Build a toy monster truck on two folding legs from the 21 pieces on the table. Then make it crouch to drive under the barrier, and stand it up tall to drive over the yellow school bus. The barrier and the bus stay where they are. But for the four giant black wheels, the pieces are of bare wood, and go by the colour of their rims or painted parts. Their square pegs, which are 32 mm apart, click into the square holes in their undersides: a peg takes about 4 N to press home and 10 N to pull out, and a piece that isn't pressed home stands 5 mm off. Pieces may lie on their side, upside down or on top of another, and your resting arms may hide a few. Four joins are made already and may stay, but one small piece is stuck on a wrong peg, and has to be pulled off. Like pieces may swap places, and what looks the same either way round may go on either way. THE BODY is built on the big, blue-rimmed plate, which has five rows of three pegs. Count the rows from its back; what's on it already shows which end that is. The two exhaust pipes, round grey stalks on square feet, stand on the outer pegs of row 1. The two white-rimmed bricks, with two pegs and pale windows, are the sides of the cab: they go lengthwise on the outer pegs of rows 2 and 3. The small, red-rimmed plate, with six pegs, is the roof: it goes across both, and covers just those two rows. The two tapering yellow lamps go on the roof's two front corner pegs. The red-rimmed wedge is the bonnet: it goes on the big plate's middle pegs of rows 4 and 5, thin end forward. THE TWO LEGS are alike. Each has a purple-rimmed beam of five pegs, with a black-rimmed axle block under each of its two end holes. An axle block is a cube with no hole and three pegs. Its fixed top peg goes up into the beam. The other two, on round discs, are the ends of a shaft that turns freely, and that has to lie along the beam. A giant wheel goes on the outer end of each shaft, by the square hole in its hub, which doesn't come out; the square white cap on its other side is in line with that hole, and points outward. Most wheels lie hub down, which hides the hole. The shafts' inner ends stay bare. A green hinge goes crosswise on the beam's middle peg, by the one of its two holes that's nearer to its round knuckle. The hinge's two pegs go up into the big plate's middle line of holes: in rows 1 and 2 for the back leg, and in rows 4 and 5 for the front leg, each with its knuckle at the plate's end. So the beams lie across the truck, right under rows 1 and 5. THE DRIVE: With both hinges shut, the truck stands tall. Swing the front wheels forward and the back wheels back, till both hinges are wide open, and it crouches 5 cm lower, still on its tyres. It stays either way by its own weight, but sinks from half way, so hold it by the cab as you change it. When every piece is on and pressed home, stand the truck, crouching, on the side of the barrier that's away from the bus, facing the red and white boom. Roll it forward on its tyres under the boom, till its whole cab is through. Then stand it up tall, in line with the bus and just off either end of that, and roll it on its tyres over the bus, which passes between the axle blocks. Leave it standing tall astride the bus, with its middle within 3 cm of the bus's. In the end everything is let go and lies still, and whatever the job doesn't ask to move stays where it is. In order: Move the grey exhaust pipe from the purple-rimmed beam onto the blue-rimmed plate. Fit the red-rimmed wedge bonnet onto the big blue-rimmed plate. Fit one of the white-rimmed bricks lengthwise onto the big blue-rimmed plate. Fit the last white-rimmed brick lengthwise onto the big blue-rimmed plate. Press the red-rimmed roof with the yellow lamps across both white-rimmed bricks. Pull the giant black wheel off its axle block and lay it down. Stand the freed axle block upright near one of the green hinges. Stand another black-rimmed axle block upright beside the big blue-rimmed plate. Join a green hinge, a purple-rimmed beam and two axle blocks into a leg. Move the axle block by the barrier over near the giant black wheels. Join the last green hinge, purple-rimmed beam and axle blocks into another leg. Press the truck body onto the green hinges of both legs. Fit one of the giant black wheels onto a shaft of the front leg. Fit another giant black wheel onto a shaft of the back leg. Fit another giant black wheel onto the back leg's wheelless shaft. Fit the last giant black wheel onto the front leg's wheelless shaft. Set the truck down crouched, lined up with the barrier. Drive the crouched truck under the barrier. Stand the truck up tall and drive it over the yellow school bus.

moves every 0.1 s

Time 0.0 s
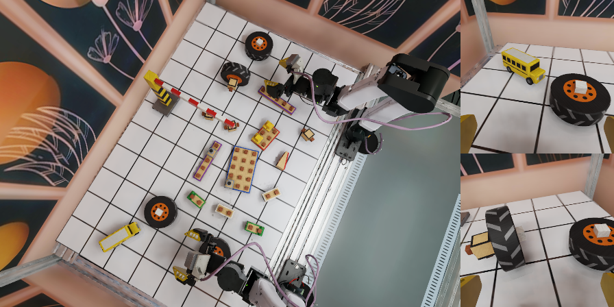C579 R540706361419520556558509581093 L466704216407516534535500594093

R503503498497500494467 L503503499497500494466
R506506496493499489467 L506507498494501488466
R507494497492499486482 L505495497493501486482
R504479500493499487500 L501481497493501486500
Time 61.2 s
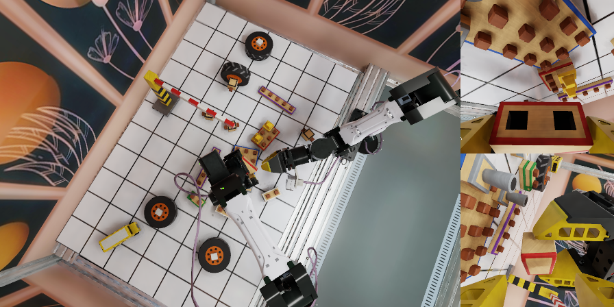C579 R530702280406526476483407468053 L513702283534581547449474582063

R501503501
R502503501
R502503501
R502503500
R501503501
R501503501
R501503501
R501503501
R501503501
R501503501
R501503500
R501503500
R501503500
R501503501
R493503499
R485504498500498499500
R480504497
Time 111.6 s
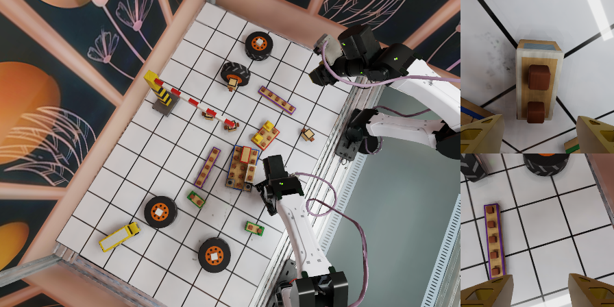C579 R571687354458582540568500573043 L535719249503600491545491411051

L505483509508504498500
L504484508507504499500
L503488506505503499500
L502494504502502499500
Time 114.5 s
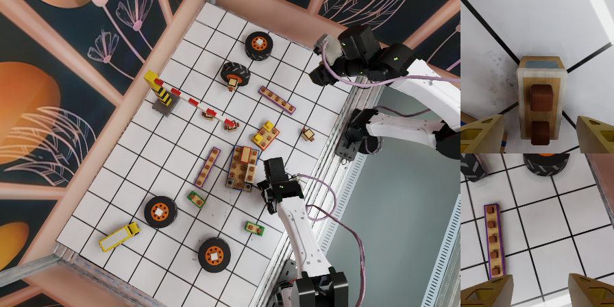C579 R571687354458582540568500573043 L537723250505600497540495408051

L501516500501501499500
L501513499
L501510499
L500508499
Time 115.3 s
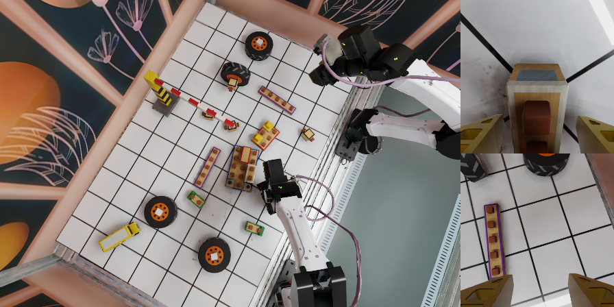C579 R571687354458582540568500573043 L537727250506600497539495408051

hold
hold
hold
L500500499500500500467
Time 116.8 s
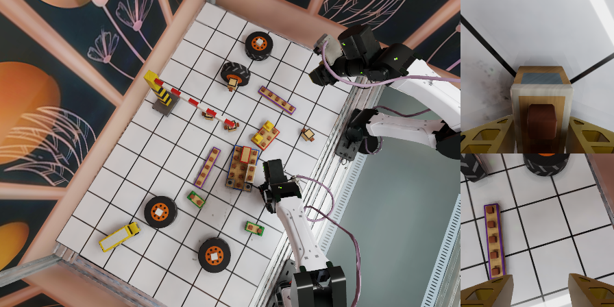C579 R571687354458582540568500573043 L537727250506600498539496408031

L494446491493487500490
L486427506498478501490
L470422525505463503490
L458429530507453504490
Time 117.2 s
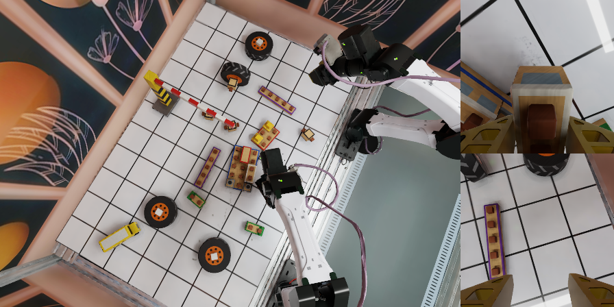C579 R571687354458582540568500573043 L533708256506600500556497417031

L450447527505447502490
L447466525503446500490
L448491519498450498490
L450504516496454498490
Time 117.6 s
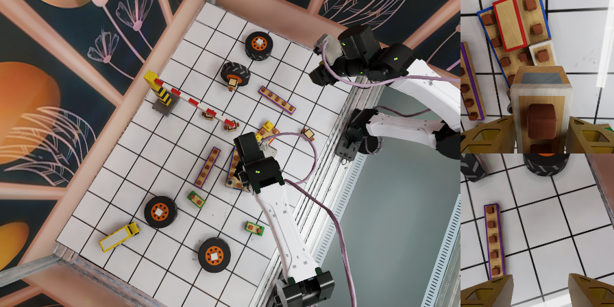C579 R571687354458582540568500573043 L518698268503599510588502453031

L461520515494467498490
L471531515494477499490
L485533505494487499490
L492529499494493500490
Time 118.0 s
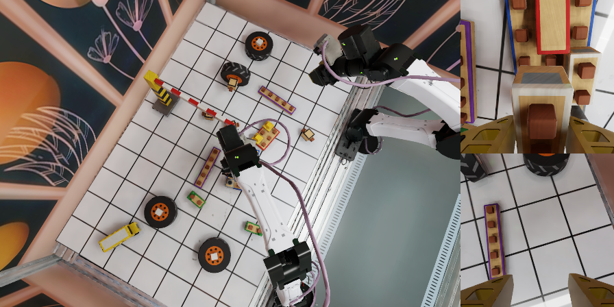C579 R571687354458582540568500573043 L512707272506600503596495471031

L493514499498496501490
L492508500499496502490
L492506501500496502490
L492506501500496502490
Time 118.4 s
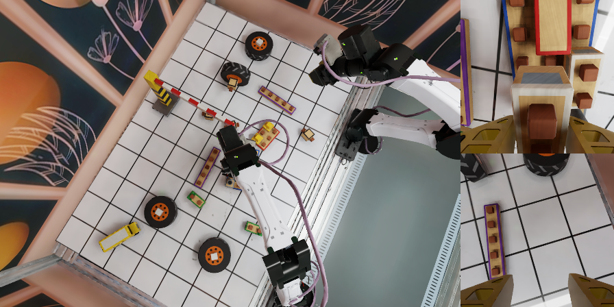C579 R571687354458582540568500573043 L512709272506600502596495472031

L492506500499496502490
L493505500499496502490
L493505500499497502490
L495503500
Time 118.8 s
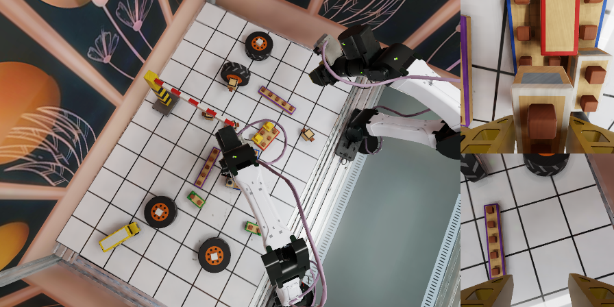C579 R571687354458582540568500573043 L511710272506600502596495474031

L496501500
L498500500
hold
hold
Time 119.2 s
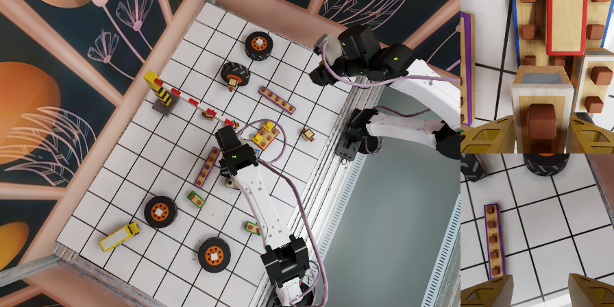C579 R571687354458582540568500573043 L510710272504600502597496475031

hold
hold
L497511501501500500490
L494522502
L493528502502500500490
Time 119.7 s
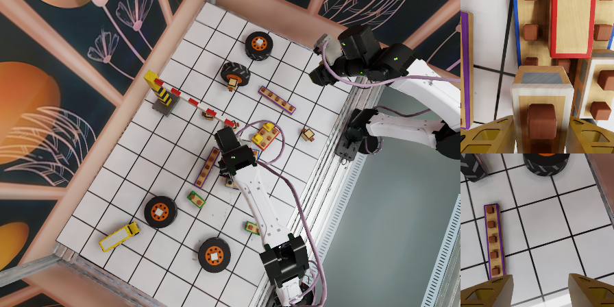C579 R571687354458582540568500573043 L509714272504600502597496476031

L492527504
L494516506503501500490
L497507507504501500490
L499501505503502500490
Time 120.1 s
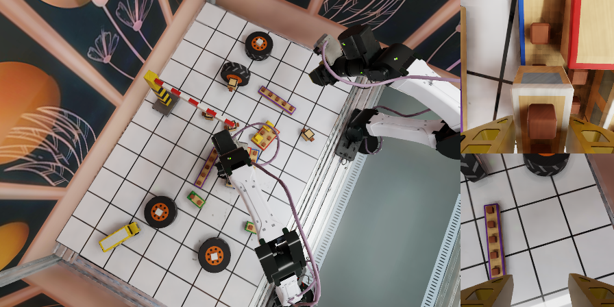C579 R571687354458582540568500573043 L508719272504600502597496477031

L500501503502502500490
L500501503502502500490
L500501503502502499490
L500501503502502499490
L500501503
L501498502501501500490
L501494500500500500490
L500496503501501500490
L499497506503501501490
L499498506503501501490
L499499505
L498499505
L499499505
L499499505
L499499505
L499499505
L499499505
L499499505
L499499505
L500497503501501500490
L501495500500500500490
L500495503501501500490
L499495506503502501490
L499496506503502501490
L499497506503502501490
L499497506503502501490
L499497506503501501490
L499497506503501501490
L499497506503501501490
L499496506503501501490
L499496506503501501490
L499497506503501501490
L499497506503501501490
L500496503501501500490
L501495500500500500490
L500495503501501500490
L499495507503502501490
L499496506503502501490
L499497506503501501490
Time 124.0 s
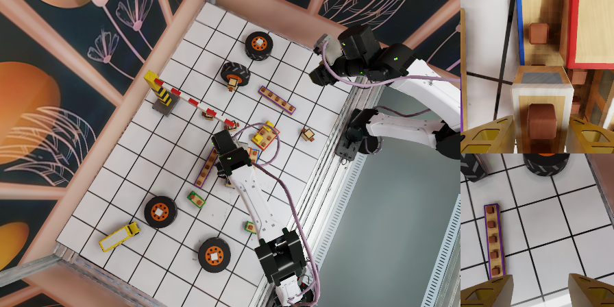C579 R571687354458582540568500573043 L508719272505600502597496476031

L499497506503501501490
L499497506503501501490
L499496506503501501490
L499497506503501501490
L499497506503501501490
L499497506503501501490
L499497506
L499497506503501501490
L500496503501500500490
L501495500500500500490
L500495503501500500490
L499495506503500501490
L499496506
L499497506
L499497506
L499497506
L499497506
L499497506
L499497506
L499497506
L499497506
L499497506
L500496502501500500490
L501495499500500500490
L500495502501500500490
L500495506503500501490
L500496506
L500497506
L500497505
L500497505
L500497505
L500497505
L500497505
L500497505
L500497505
L500497505
L500496502501500500490
L501495499499500500490
L500495502501500500490
L500495505502500501490
L500496505
L500497505
L500497505
L500497505
L500497505
L500497505
L499497505
L499497505
L498497504
L498497504
L499496501501500500490
L500495499500500500490
L499495502
L500495505502500501490
L500496505
L501497501
L503498495
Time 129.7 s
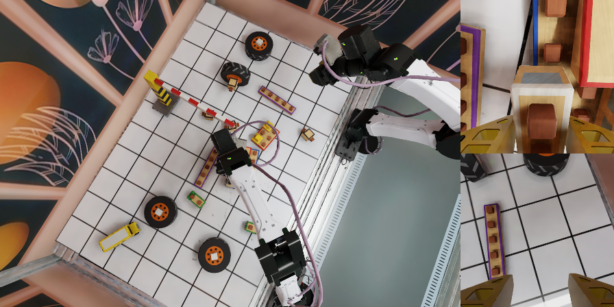C579 R571687354458582540568500573043 L506719275502600508597500475031

L504498491496500498490
L504498490496500498490
L505498489495500498490
L506498489495500498490
L505498490496500498490
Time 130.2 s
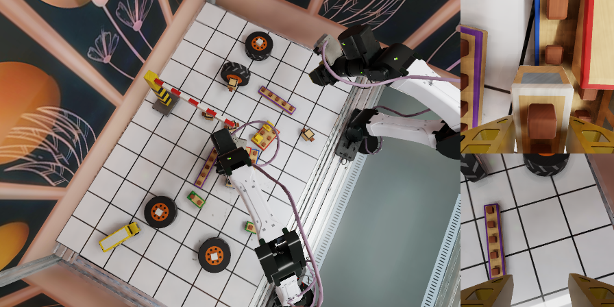C579 R571687354458582540568500573043 L506719276502600508597500475031

L504498490496500498490
L504498491496500498490
L503498494497500498490
L502498497
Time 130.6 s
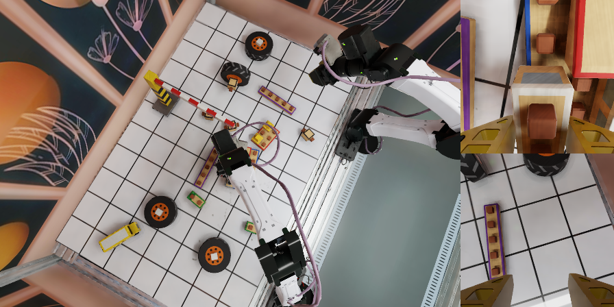C579 R571687354458582540568500573043 L507719273504600504597498476031

L500497500
L500497502
L499498503
L500499503
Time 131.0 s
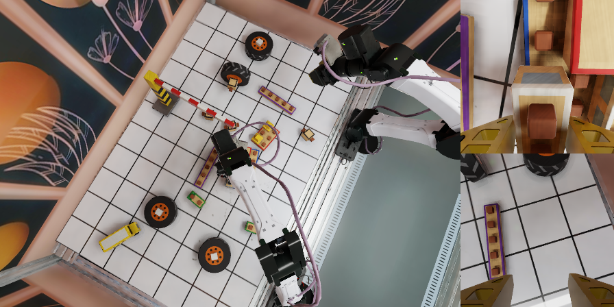C579 R571687354458582540568500573043 L507719273504600504597497476031

L500500502
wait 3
L501501500
L502502499
L502502499
L501502498
L501502498
L501502498
L501502498
L501502498
L501502498
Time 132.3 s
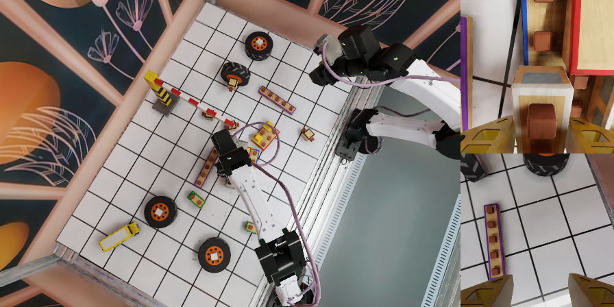C579 R571687354458582540568500573043 L507719273504600504597497476031

hold
L499498501
L499497501
L499496501
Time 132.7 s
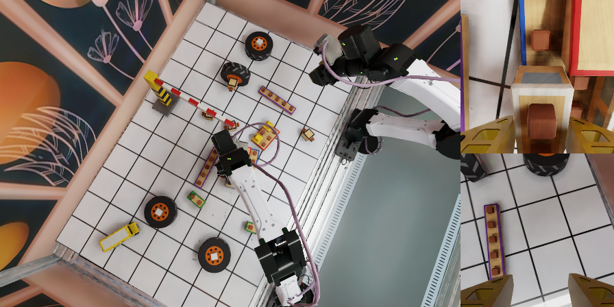C579 R571687354458582540568500573043 L507720273504600504597497476031

L500496501
L500496501
L500496501
L499497500
L499498500
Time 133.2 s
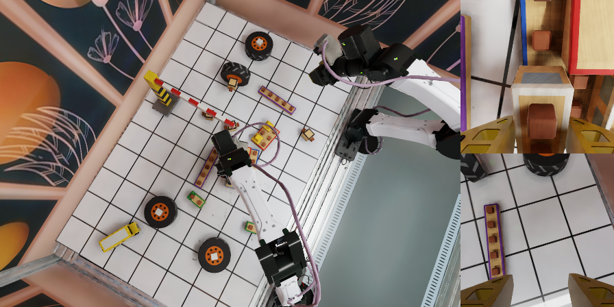C579 R571687354458582540568500573043 L507719273504600504597497476031

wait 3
L501506499498500499490
L501512498496500499490
L501512498496500499490
L500511498496500499490
L500511498496500499490
L500511498497500499490
L500511498497500499490
L500511498496500499490
L500511498497500499490
L500511498497500499490
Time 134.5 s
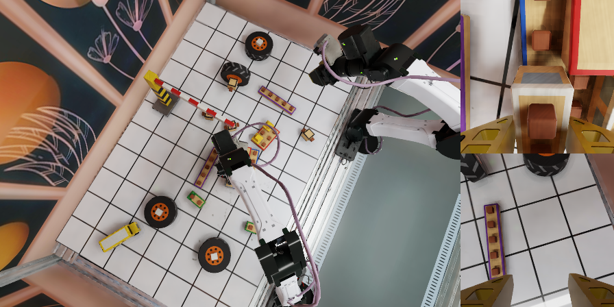C579 R571687354458582540568500573043 L507720273504600504597497476031

L500508498
L500504499
L500502499
hold
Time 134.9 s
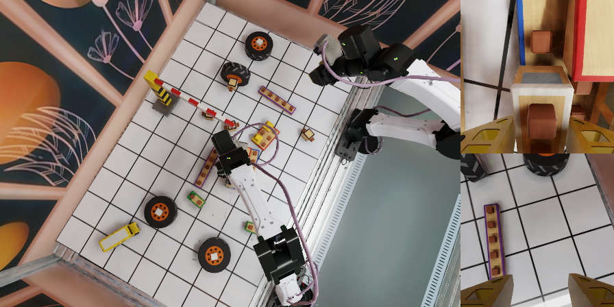C579 R571687354458582540568500573043 L507722272505600502597496476031

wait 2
L500508496498500499490
L501516493496500499490
L503526487493500498490
L506536482490500497490
L508544477487500495490
L511550472485500494490
L511546472485500495490
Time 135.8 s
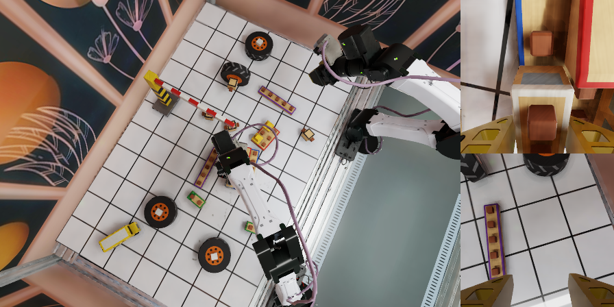C579 R571687354458582540568500573043 L507723272505600502597496476031

L511545473485500495490
L505523486493500498490
L499502498501500501490
L500503497
L500504497
L501505497
L500505497
L500504497
L500505497
L501504497
L501505497
R500499489498491494540 L500503498500500500514
R501498477497482487540 L499501499499500500513
R497496465496471481521 L499500499500500500510
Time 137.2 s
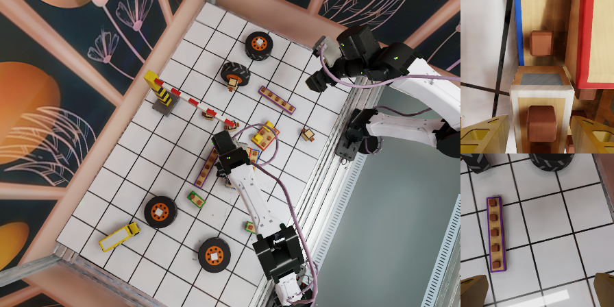C579 R571686351459584535562497578083 L507723272505600502597496476043

R493494457497463479500
R494496453497459477500 L501484494498499499500
R498498452498457476500 L503468489496497498500
R502498453499456476500 L487450481501489501500
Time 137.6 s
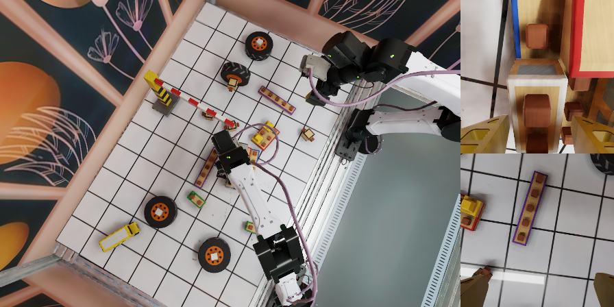C579 R566683340463591520529491595083 L508722271506600500597494476043

R506497454499455477500 L471439476507480503500
R506497456500455478500 L457435460512471506500
R505497457500455478500 L449429452516466509500
R495501460502454481500 L455434441516464509500
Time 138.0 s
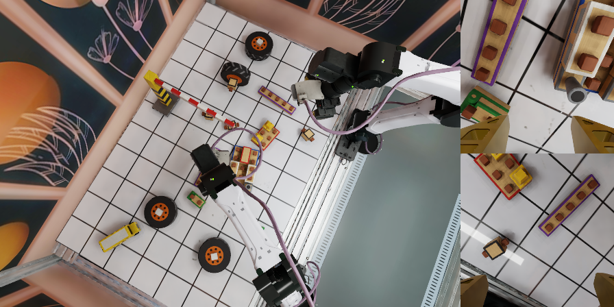C579 R562681324475597505476489596083 L495705260500600509600500503043

R486504462503455483500 L460443438516464510500
R469517466503458486500 L467454434516463510500
R455527469503462489500 L470459431517461511500
R448541478502472492500 L475462428518459513500
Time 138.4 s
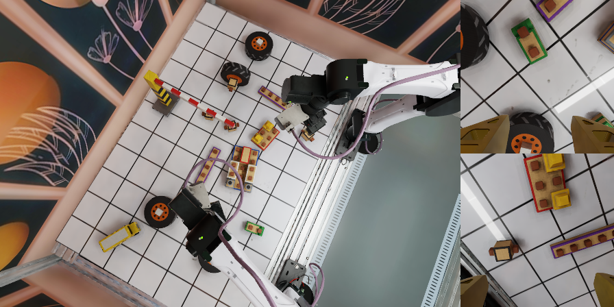C579 R553685314487599499441493580083 L487695241491598516593503536043

R443548486502479496500 L478464426519458515500
R449549491501486499500 L487470425519457517500
R455549493501488499500 L492474424519456518500
R466545493501491500500 L499481429518458518500
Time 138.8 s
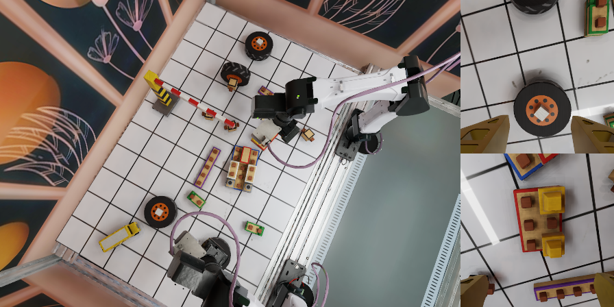C579 R537704311493600498428496569083 L484689213470593521564504577043

R476544494501493499500 L501485434517460519500
R492538495500495496500 L503490446514466518500
R507537497500497492500 L504493455512471517500
R512528497500497492500 L503495467509478514500
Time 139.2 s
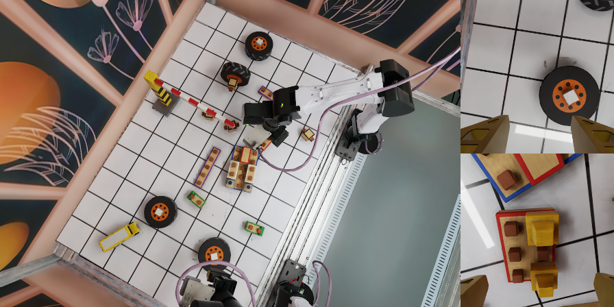C579 R532713310493600498426496567083 L488690195454587516532500595043

R512519497500497493500 L504497474506483512500
R509513497500498494500 L499494486504490510500
R509511497500498494500 L495491494503494509500
R510511498500498494500 L492488498503497509500
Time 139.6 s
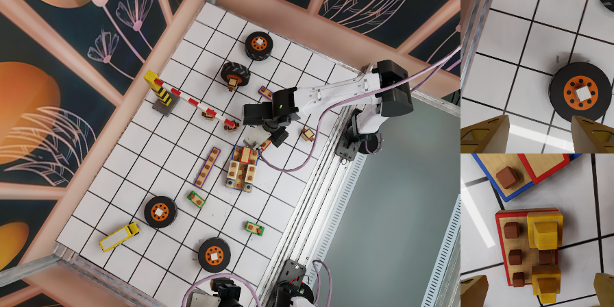C579 R532714310494600498426496567083 L490691191451586513523498597043

R510511498500498494500 L491489499502497509500
R510510498500498494500 L491489499502497509500
R508507498500498495500 L492489499502498509500
R506504499500499497500 L493490499502498508500
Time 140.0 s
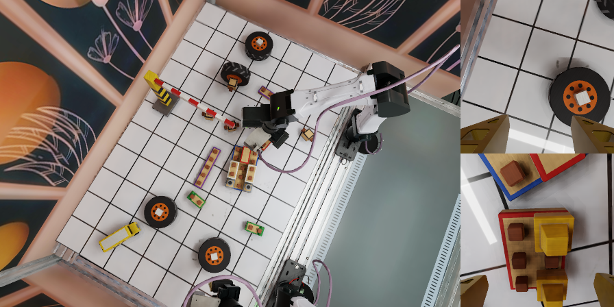C579 R533717310497600498425499566083 L489690190447584514522498598043

R505501499 L495493499501499505500
R505500500 L496497500
R503499500 L498500500
R503499500
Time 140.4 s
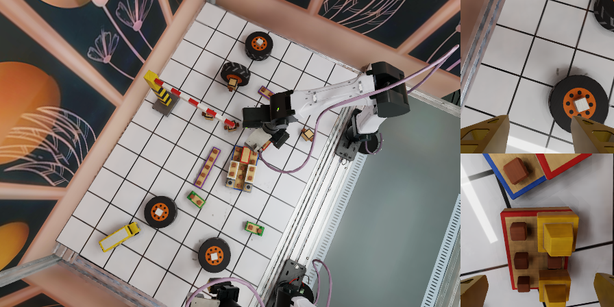C579 R534717310498600498424500566083 L488688190443581514521498598043

R503499500
R502499500
hold
hold
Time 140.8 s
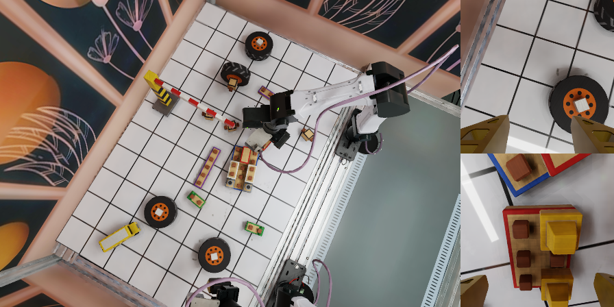C579 R535717310499600498424500566083 L488688190443581514521498598043

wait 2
R497507501
R495515501499500502500
R495520502
R493524502
R490522502499501503500
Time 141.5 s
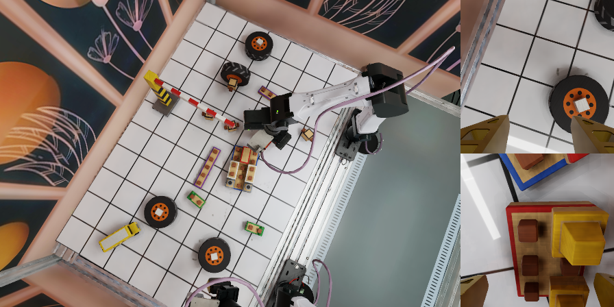C579 R537721310501600498424502565083 L488688190444581514521498598043

R489520502499501504500
R489517502499501503500
R492514502
R491510501
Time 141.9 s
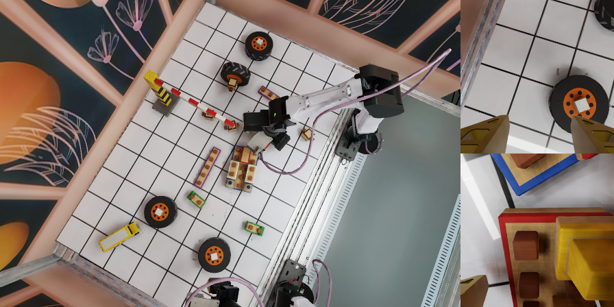C579 R537726310502600498424503565083 L488689190444581514521498598043

R491507501499501503500
R490505501499501503500
R491504501499501503500
R491504501499501503500
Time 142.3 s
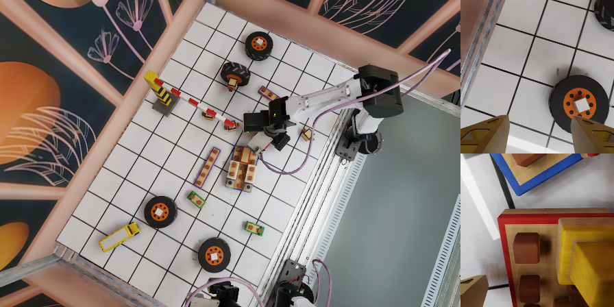C579 R537727310502600498424503565083 L488689190444581514521498598043

R491504502499501503500
R492503501
R494502501
R496500501
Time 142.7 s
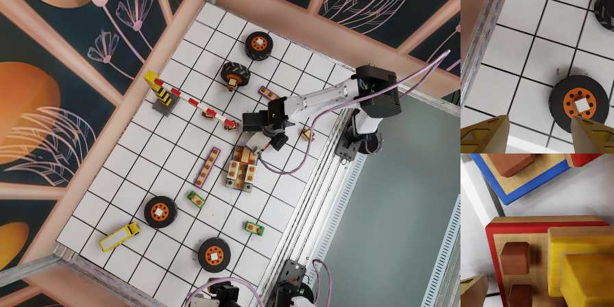C579 R536728310500600498424501565083 L488689190444581514521498598043

R497499500
R498499499
hold
hold
